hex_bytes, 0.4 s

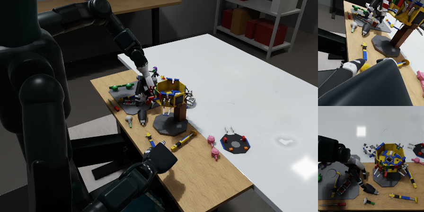R -13 665 677, -9 35 93, 91 -36 23, 23, tips -30 60 214, -22 99 207, -28 67 143, -46 80 131, -69 90 130. L -73 698 964, -19 80 -57, 80 47 38, 61, tips 3 51 219, -2 129 214, 16 74 153, 34 84 140, 58 94 142. Camera 747, 0 58 81, 100 1 0

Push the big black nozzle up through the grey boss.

7FD7FD8028087F4804AFC8008008008008008008008008008008008008008008007FE7FC80C7F97F37E64D6800800800800800800800800800800800800800800800
